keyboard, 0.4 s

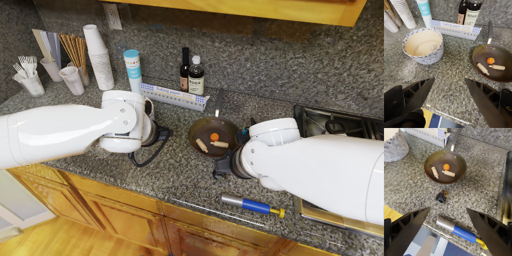R 126 535 364, -4 86 50, 99 -1 10, 74. L -125 516 457, 2 80 59, 100 1 -5, 65. Camera 668, 0 72 69, 100 0 0

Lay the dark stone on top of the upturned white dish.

R> a18 f18 w1 e1 L> a18 r8 w8 q1
